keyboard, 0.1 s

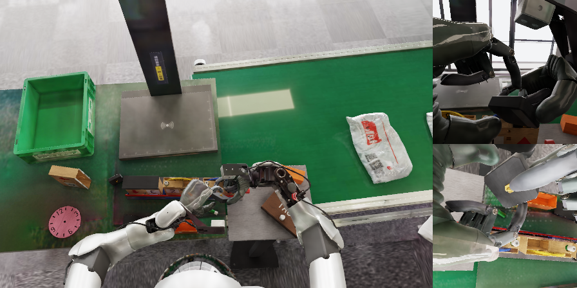R 16 1067 310, -47 29 -83, -76 35 55, 52, tips 22 105 123, 23 168 124, 2 108 56, -15 114 66, -36 110 60. L -7 1053 301, 55 79 26, -49 56 -66, 37, tips 21 -111 124, 23 -158 127, 2 -109 60, -15 -115 69, -37 -114 64. Camera 1300, -1 90 43, 100 1 0

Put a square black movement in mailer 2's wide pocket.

R> x46 L> d1 f2 z4
